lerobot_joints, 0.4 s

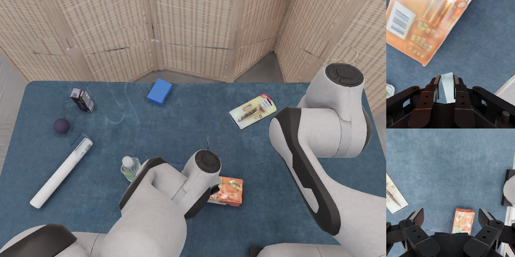R joints 0 -40 1 -154 -1 112 44, 324 -245 309, -3 -2 -100, -100 -4 3, 85. L joints -1 -20 -52 -170 -20 140 -16, 188 79 89, -13 23 -96, -87 -49 0, 18. Camera -4 36 1081, 43 1 -90, 5 -100 1
{"right_j1.pos": 0.5, "right_j2.pos": -39.9, "right_j3.pos": 1.0, "right_j4.pos": -153.6, "right_j5.pos": -0.6, "right_j6.pos": 111.7, "right_j7.pos": 43.9, "right_grip.pos": 100, "left_j1.pos": -1.0, "left_j2.pos": -20.1, "left_j3.pos": -51.7, "left_j4.pos": -169.8, "left_j5.pos": -19.5, "left_j6.pos": 139.9, "left_j7.pos": -16.4, "left_grip.pos": 21}

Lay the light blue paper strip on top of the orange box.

{"right_j1.pos": 0.5, "right_j2.pos": -39.9, "right_j3.pos": 1.0, "right_j4.pos": -153.6, "right_j5.pos": -0.6, "right_j6.pos": 111.7, "right_j7.pos": 43.9, "right_grip.pos": 100, "left_j1.pos": 4.9, "left_j2.pos": -16.9, "left_j3.pos": -54.7, "left_j4.pos": -158.5, "left_j5.pos": -13.6, "left_j6.pos": 132.5, "left_j7.pos": -20.5, "left_grip.pos": 0}
